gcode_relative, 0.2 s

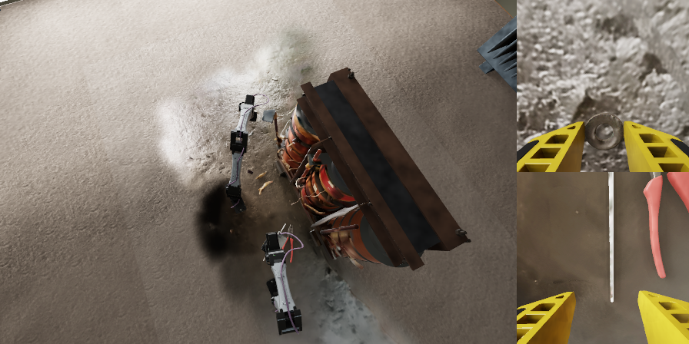R 70 -56 102, 3 11 -99, 53 -85 -7, 55. L 315 784 15, 19 27 -95, 83 -56 1, 33. Camera 12 18 1395, 13 26 -96, 91 -42 1

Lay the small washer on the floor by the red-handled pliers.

T1 G91 G1 X0.0 Y0.0 Z0.0 A0.0 B0.0 C0.0 S55.9
T2 G91 G1 X-1.7 Y-6.1 Z16.9 A0.1 B-1.4 C1.6 S0.0
